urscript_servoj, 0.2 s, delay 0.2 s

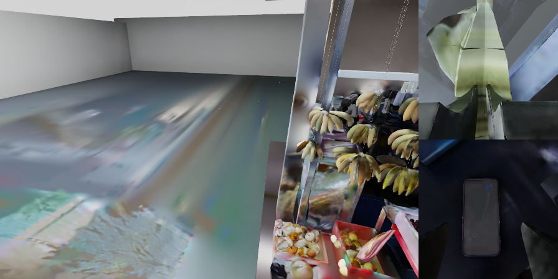R joints -71 84 35 20 -3 1, 140 -582 358, 34 -81 -48, -93 -37 -4, 86. L joints 115 115 104 -80 32 110, -106 591 407, 49 21 -85, 13 -98 -16, 9. Camera -2254 2560 1298, 89 -19 -41, -21 -98 0
servoj([-1.2343, 1.4663, 0.6124, 0.3576, -0.0574, 0.0095]) # right
rq_move(3) # right
servoj([2.0060, 2.0022, 1.8140, -1.4045, 0.5631, 1.9153]) # left
rq_move(229) # left

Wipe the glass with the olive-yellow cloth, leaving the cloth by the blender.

rq_move(0) # right
servoj([2.0304, 2.0767, 1.8598, -1.4238, 0.5332, 1.9360]) # left
rq_move(255) # left
